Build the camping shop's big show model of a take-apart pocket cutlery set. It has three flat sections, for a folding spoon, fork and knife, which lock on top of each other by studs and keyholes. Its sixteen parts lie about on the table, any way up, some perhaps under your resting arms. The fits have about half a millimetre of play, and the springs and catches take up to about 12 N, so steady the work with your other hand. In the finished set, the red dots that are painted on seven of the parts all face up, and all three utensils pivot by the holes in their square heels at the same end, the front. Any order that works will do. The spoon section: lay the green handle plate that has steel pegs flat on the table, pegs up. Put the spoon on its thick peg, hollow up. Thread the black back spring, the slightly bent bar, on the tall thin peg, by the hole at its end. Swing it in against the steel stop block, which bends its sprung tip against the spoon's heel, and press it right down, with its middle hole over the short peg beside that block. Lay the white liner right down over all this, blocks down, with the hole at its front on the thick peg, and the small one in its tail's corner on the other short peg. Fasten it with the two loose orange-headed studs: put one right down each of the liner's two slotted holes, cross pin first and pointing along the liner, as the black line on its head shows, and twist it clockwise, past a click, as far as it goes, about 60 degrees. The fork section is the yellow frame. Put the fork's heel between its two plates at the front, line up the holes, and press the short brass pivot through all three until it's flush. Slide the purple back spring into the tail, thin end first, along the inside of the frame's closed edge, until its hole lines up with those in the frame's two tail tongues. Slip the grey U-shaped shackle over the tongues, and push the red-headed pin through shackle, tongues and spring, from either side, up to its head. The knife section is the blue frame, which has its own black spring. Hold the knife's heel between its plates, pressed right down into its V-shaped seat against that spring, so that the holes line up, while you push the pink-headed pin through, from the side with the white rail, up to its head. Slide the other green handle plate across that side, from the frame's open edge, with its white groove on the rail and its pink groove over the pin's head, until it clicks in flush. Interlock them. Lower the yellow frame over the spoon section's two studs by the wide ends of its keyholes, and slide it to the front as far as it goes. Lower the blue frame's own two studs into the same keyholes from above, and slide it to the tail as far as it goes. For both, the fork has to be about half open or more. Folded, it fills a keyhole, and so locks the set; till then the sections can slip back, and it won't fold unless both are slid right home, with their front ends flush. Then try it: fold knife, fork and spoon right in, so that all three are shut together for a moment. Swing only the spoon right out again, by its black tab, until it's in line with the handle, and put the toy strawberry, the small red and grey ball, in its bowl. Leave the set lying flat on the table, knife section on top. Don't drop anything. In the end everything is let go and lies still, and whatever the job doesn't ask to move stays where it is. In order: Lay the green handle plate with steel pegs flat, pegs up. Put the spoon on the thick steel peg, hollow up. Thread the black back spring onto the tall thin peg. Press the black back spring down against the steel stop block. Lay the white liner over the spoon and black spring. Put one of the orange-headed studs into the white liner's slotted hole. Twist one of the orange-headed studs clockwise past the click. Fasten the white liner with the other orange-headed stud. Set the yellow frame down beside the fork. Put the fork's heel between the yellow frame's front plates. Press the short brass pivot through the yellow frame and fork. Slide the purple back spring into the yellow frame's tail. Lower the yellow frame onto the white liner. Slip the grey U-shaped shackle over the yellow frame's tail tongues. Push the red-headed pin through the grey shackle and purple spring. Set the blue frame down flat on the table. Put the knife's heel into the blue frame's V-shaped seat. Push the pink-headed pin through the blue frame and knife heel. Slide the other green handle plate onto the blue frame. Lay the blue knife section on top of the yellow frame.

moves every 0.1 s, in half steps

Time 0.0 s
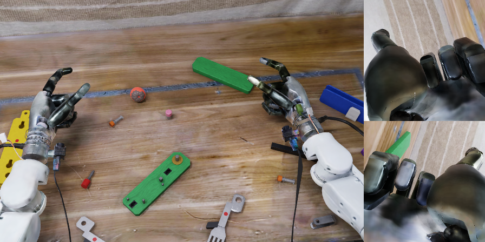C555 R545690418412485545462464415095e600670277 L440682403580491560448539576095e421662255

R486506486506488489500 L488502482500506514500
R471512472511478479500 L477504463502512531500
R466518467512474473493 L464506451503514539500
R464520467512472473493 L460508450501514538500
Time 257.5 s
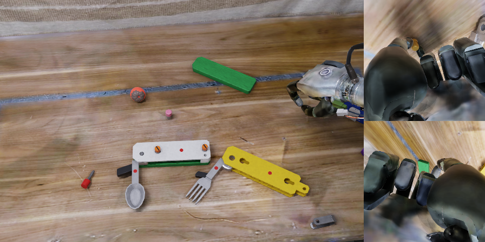C555 R567686389491598519542521412000e631637272 L360718330501600499487501599011e384598252

L500444500
L500448512
L499468520
L501490510
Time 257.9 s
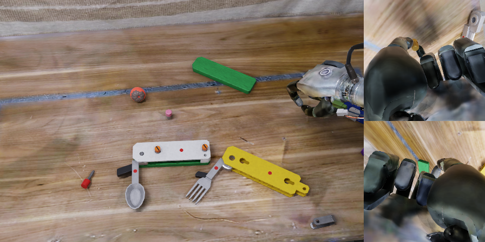C555 R567686389491598519542521412000e631637272 L360712330501600500487500599011e383595247

hold
hold
R488500500507504493500 L526492518500504500492
R474498501512506483500 L550484533500506500492
R455496492515504482500 L567476545502508500492
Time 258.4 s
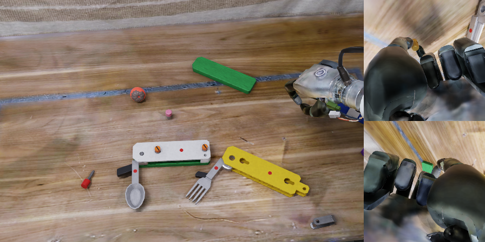C555 R566686390500597525540523411000e630638272 L366711333501600499489501599011e384594247

R453496492515502482500 L566474547502508500492
R455496492513504481500 L566476547502508500492
R455498492513504481500 L567476545502508500492
R451498491513502481500 L569478543502508500492
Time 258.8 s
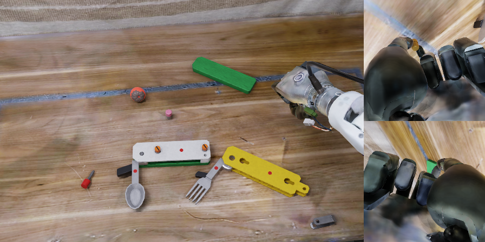C555 R560685390516592535540526412000e628641274 L378707341500600499494501600011e384591247

R451500491513502481500 L569478541502508500492
R452498494513504481500 L569478543502508500492
R453500492513504481500 L569478541502508500492
R453502492513504481500 L570482537502508500492e499502510
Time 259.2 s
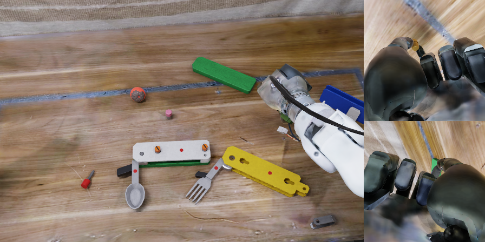C555 R553683390531585543540529413000e623648280 L391704348500600500498500600011e384589249

R453502492513504481500 L572486532500510500492e500506512
R467504494505500491500 L572486534502508498492
R481506493 L572488534502508498492
L573490530500510500492
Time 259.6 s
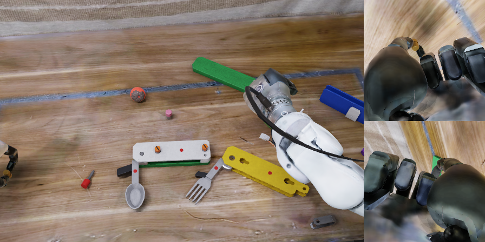C555 R548684389536581546541530414000e618652283 L404701355501600501503499600011e384589253

L575490528500510500492
L577492528500510500492
L577494524500510502492
L578494522500510502492e507494537
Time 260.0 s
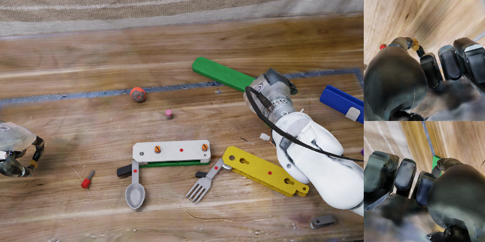C555 R548684389536581546541530414000e618652283 L418700360500600501509499600011e385586261

L580494521500510500492
L580496521500508500492
L580498519500510500492
L582498517500510500492
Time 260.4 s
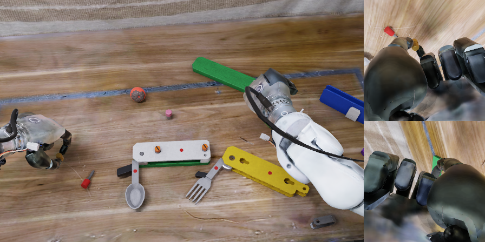C555 R548684389536581546542530414000e618652283 L432699364500600501514499599011e387585269

L580498519500510500492
L553498511500508500492
L553498511502508500492
L560498516500506500492
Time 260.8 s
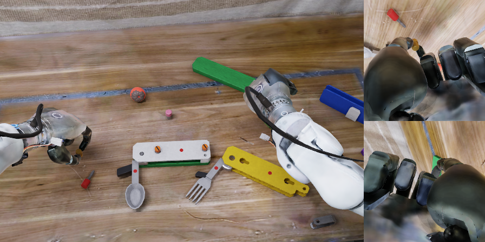C555 R548684389536581546542530414000e618652283 L441699366500600501517499598011e389585275

L582496517500510498492
L553496513502506500492
L553498511500506500492
L563498514500506500492
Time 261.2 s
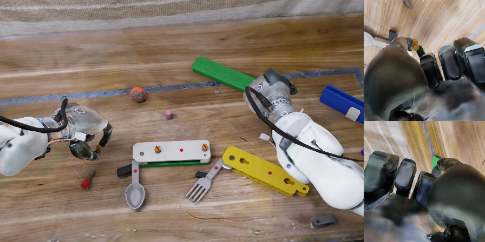C555 R548684389536581546542530414000e618652283 L452699368501600501521499598011e393584281

L580496519502510500492
L551498511500508500492
L554500507500508500492
L561502514500506500492e522516531
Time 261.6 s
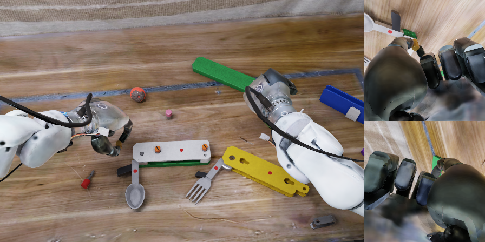C555 R548684389536581546542530414000e618652283 L465698371501600501526499597011e398585289

L579500514500508500492e527518538
L583502511500508500492
L582504509502508500492
L582504507502510500493
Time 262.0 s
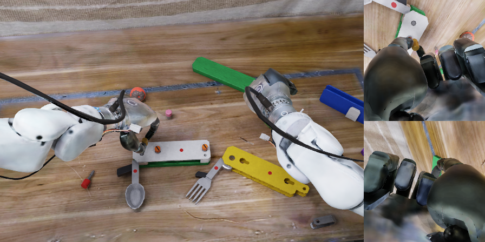C555 R548684389536581546542530414000e618652283 L480699373500600501531499595010e404588296

L580506506500510500493
L582506507500508498493
L582506505500508500493
L583508501500510500493
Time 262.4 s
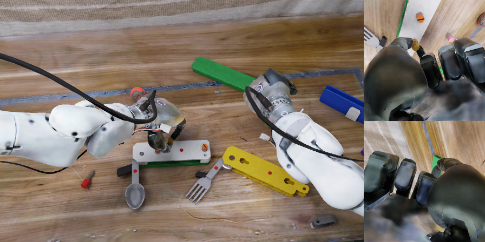C555 R548684389536581546542530414000e618652283 L495700374501600501536499593010e412591303

L583508501502510500493e542526530
L579512500500508500493e541530526
L581514495500508498493
L581512495500508498493
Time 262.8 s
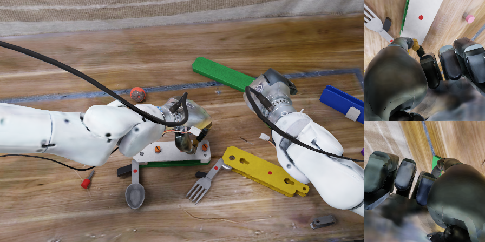C555 R548684389536581546542530414000e618652283 L508702374501600501541499591010e419595308

L582512493500508500493
L579514494500508500493
L573512494500508500493
L559512494
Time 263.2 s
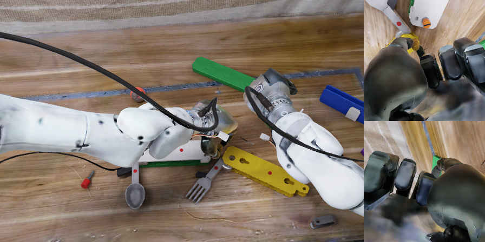C555 R548684389536581546542530414000e618652283 L523705373501600501546499589010e429599312

L549508496500504500493
L534506498
L520512499
L510518499
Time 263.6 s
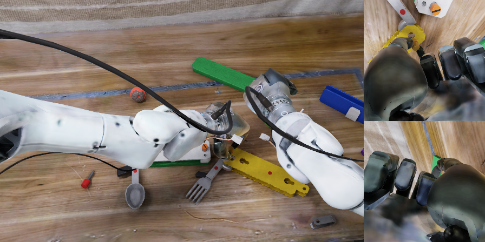C555 R548684389536581546542530414000e618652283 L529707372501600501547499588010e433601314

L508520499
L506518501
L506516501
L506516501
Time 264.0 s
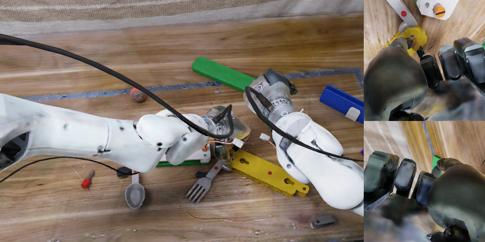C555 R548684389536581546542530414000e618652283 L530710372501600501547499588010e435604314

L506516499502502500493
L506514499
L504508499
hold
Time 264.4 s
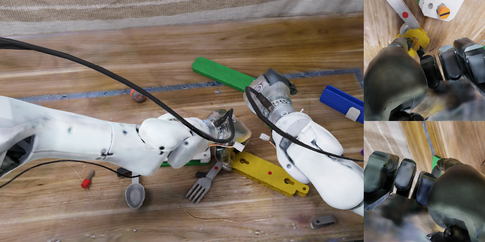C555 R548684389536581546542530414000e618652283 L530712372501600501547499588010e436605314

hold
hold
L502500502500500498493
L501502504501500496493
L501504504
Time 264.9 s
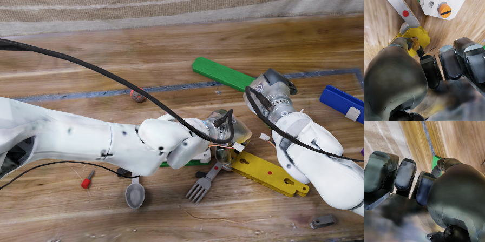C555 R548684389536581546542530414000e618652283 L531713372502600502548498588010e436606314

L499504504502500498493
L500502502
L500504500
L498506500
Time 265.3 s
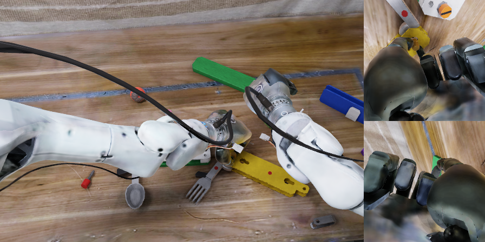C555 R548684389536581546542530414000e618652283 L531713372503600502548497588010e436607313

L498506502
L498506502
L500506500
L500504498
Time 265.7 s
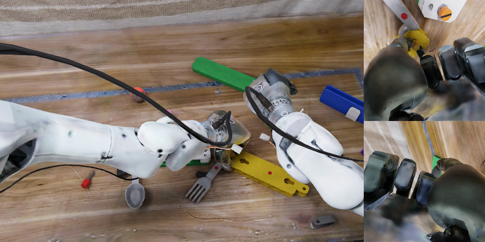C555 R548684389536581546542530414000e618652283 L531714372503600502547497588010e436607313

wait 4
L500502500
L500504500
L500504500500500500514
L500500500
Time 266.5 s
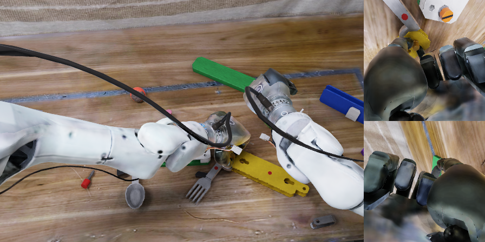C555 R548684389536581546542530414000e618652283 L531715373503600503548496588014e436607313

L500498500500500500511
hold
L501478496
L501456496
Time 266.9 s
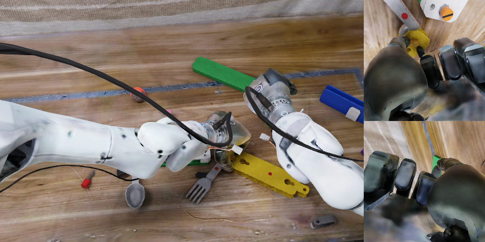C555 R548684389536581546542530414000e618652283 L531713371502600502548497588019e436607313

L499460504
L499476508
L497494504
hold
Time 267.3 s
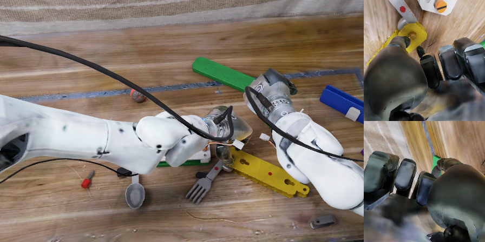C555 R548684389536581546542530414000e618652283 L531709372503600503548496588019e435604314

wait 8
L478480499500498500500
L456462500502496498500
R489514490493500507500 L433464503504494499500
R476528483484500512500 L423480500504494499500
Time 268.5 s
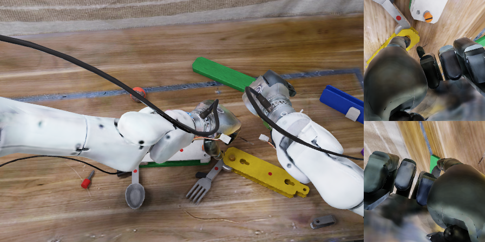C555 R546686388533584543541528413000e618652283 L522703372504600504545495589019e427599311

R472530480480500515500 L424490498504494501500
R474530482480498515500 L424490498504494501500
R476528483482500516500 L424488498504494501500
R476530483482500514500 L424490498502494498500
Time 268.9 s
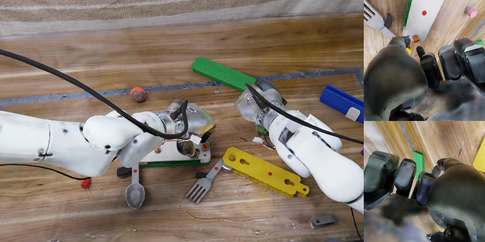C555 R540692383523592530539520410000e616654283 L508701372504600506542493591019e416595306

R474532482480500515500 L424490496502494498500
R474532482480500515500 L422490498504494499500
R476528485482500516500 L426490498504494501500e447494457
R476530483482500516500 L426490496502494500500e449496455
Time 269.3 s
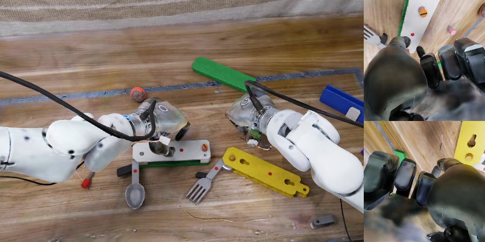C555 R534699379512598517538511408000e614657283 L493699372504600509538490592019e407593299

R476532483480500515500 L424488496502494498500
R474534482480500514500 L426490496502494498500
R481536487484500512500 L424490498502492498500
R483538490487500510500e496504499 L424488496502494498500
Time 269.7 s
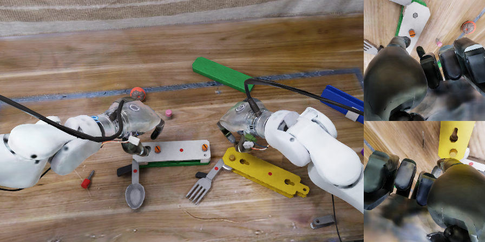C555 R530705376503600505538503408000e612659284 L479697371504599511534489593019e398591290

R487542488487500508500 L426488498504494499500
R493526493493500505500 L425488500504494499500
R498510498 L424490498504494499500
L424490498504492501500
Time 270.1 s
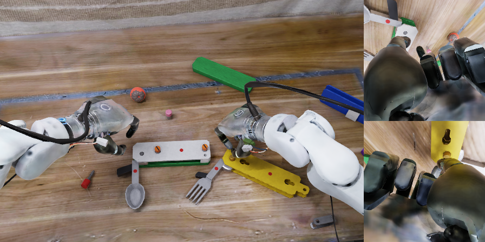C555 R528709374500600501538501408000e612659283 L465694371505599513531486594019e392590281

R498506500 L421490500502492500500
R498510500 L424488498502494498500e473506446
R500514500 L421488502504492499500e477506447
R500514498 L419490501504492499500
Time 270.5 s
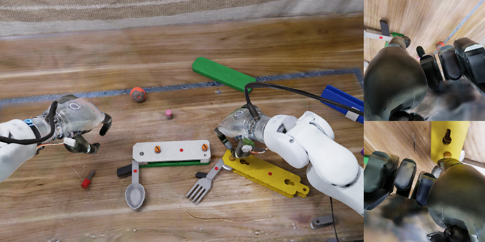C555 R528710375500600501538501407000e612659283 L453692371505599515527484595019e388590273

R501514496 L421488500504494501500
R498512498 L421488502504492501500
R498512498 L423488502504492499500
R498512498 L424490498502492498500
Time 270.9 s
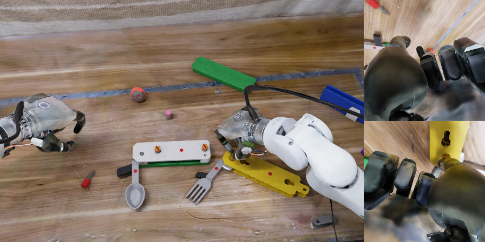C555 R528712375500600501538501407000e611660283 L437689371505598518523482596019e385590264

R498510498 L428490499502492500500
R499510496 L452494500
R498508498 L462496501502498500500e499488494
R498508498 L464496499502498500500e500486498
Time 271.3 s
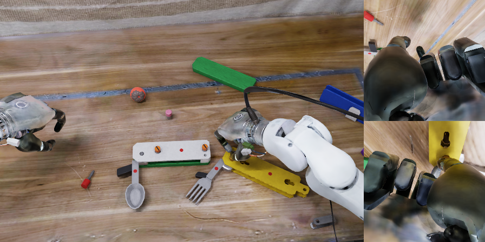C555 R528713375500600501538501407000e611660282 L427688371505598519520480596019e384590260

R498506498 L462496499
R498508498 L472496500502498500500
R498508498 L476496501
R499508496 L480498497
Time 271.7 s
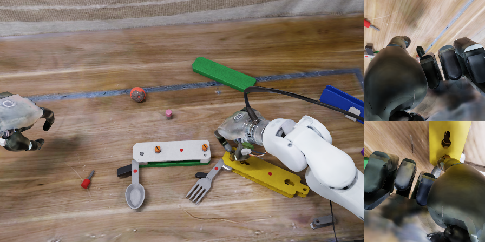C555 R528714375499600501538501407000e611660282 L422687371504598520519480596019e384589259

R499508496 L482500498500498500500e501484506
R499508496 L484500500e503482508
R499510496 L484500500
R499510494 L486498500502500500500
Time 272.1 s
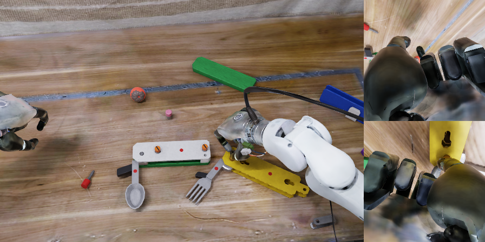C555 R528714375499600501538501407000e611660282 L419687371504598520518480596019e384587259

R501510494 L492500499
R499508494 L496502497
R499508494
R501508494
R501508494
R499508494
R499508494
R501508494
R501508494
R501508494
R499508494
R499508494
R501508494
R501508494
R499508494
R499510492
R499514492
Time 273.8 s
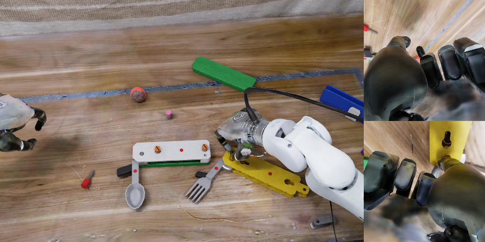C555 R528714375499600502538502407000e611660282 L419687370504598521518479596019e384587259

R499516490496498497500
R500520488
R500518488
R500518488
R500518488
R500518488
R500518488
R500516488
R500516488
R500518488
R500518488
R500516488
R500516488
R500516488
R500516488
R499510492
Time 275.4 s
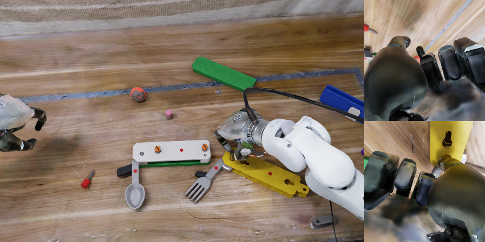C555 R528714376500600502538502408000e611660283 L419687370504598521518479596019e384587259

R501504496498500500500
R501478496
R501450496
R500454502
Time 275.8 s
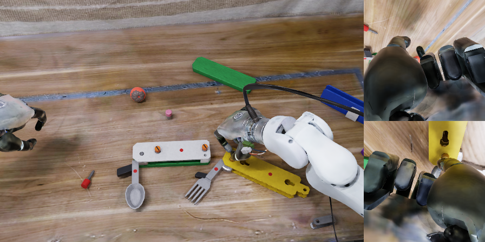C555 R528712374500600499539499408000e611659283 L419687370504598521518479596019e384587259

R501472510
R501496504
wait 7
R499510492
R498518486
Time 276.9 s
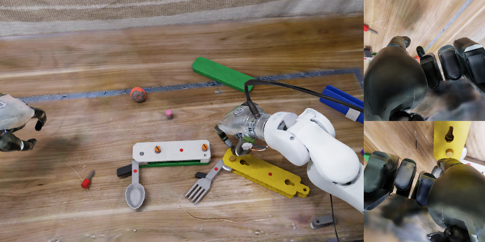C555 R528708375500600501538501408000e612659284 L419687370504598521518479596019e384587259

R497522479
R496518483
R497510490
R499504494
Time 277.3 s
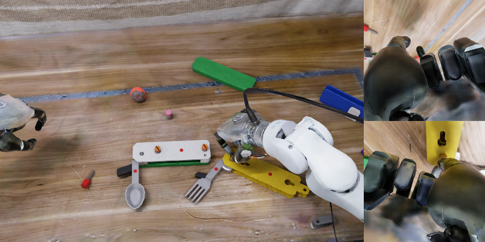C555 R528712373500600501538501408000e612660282 L419687370504598521518479596019e384587259

R498506498
R498512498
R499514496
R499514496
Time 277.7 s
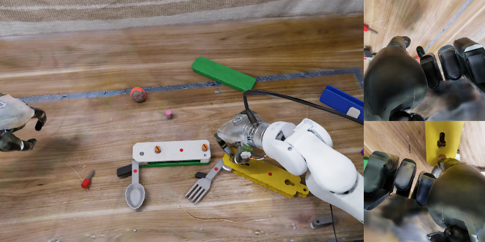C555 R528713373500600501538501408000e612660281 L419687370504598521518479596019e384587259

R499514496
R499514496
R497514496
R497512494
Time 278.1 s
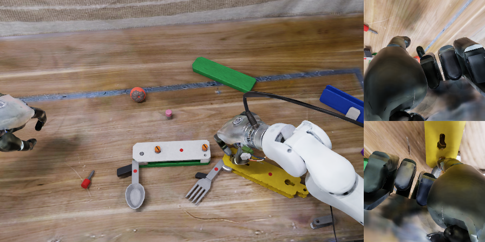C555 R528714373500600501538501408000e612660281 L419687370504598521518479596019e384587259

R497508494
R497506496
R497504496
R497504496
R497504496
R497504496
R497504496
R497504496
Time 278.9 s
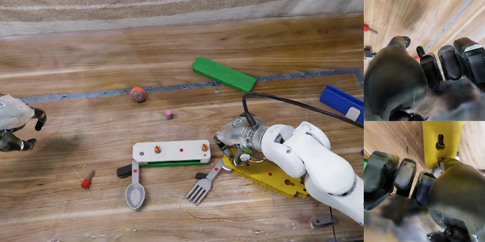C555 R528715372500600501538501408000e611660281 L419687370504598521518479596019e384587259

hold
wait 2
R502502500
R502506500
R502504500
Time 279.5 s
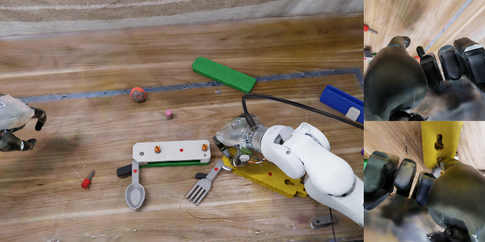C555 R528715372500600501538501408000e611660281 L419687370504598521518479596019e384587259

R502504498
R502504498
R502504498
R502504498
R502504498
R502504498
R502504498
R502504498
R502504498
R502504498
R502504498
R502504498
R502502500
R500500500
R500472500
R500444500
R497448506
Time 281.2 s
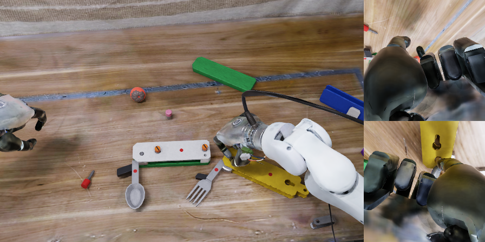C555 R528712371501600499538499408000e612660282 L419687370504598521518479596019e384587259

R498466514506500501500
R499488506
R499488504
R497488504
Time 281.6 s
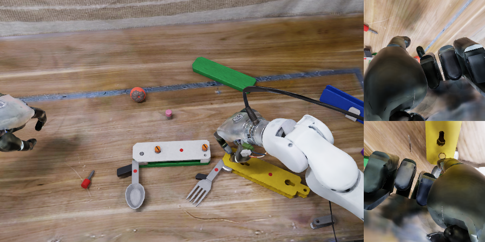C555 R528710372501600500538500408000e612659282 L419687370504598521518479596019e384587259

R497490506
R499490506
R497490506
R497490506
R497490506
R499490506
R499490506
R499492504
R499492504
R499492504
R499494504
R500496502
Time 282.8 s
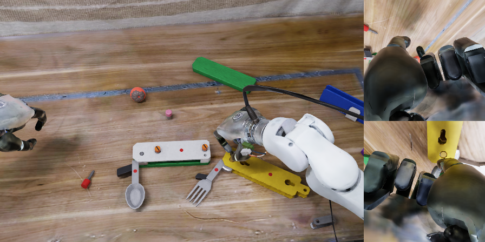C555 R528709372501600501538500408000e612659282 L419687370504598521518479596019e384587259

hold
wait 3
R529498496502508502514
R560500492501518504507
R576502488499522506500
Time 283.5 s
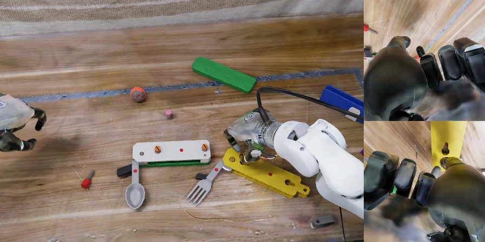C555 R535709371498600501531502405006e616658277 L419687370504598521518479596019e384587259

R573500485499522506500
R576498488501522504505
R574500488501522504505
R576500488501522506505
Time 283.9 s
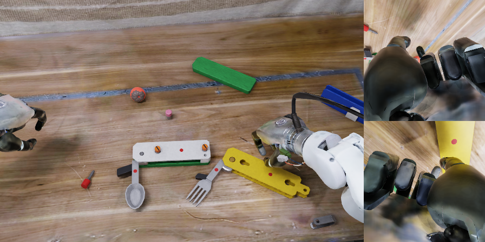C555 R548709369496600502518503402006e621655268 L419687370504598521518479596019e384587259

R576500488501522506500
R578500488501524504500
R576500488501524504505
R575500486499522506500
